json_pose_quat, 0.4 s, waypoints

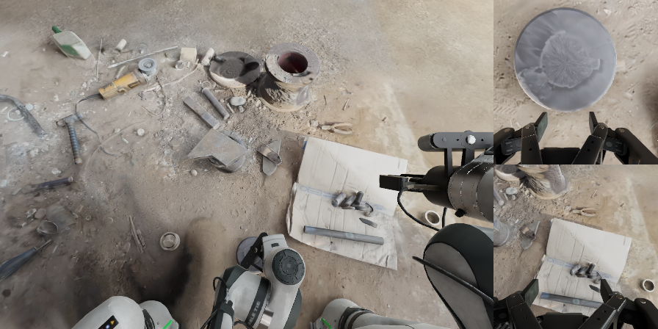R 345 -360 390, 46 -1 -89, -1 -100 0, 89. L 159 -87 21, 0 0 -100, 80 -60 0, 64. Camera 150 3 893, 42 -1 -91, -1 -100 0
{"right": {"position": [0.345, -0.360, 0.390], "rotation": [0.001, 0.972, -0.007, 0.234], "gripper": 0.089}, "left": {"position": [0.159, -0.087, 0.021], "rotation": [0.002, 0.895, 0.447, 0.000], "gripper": 0.064}}

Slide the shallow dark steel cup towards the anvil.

{"left": {"position": [0.170, -0.072, 0.021], "gripper": 0.065}}
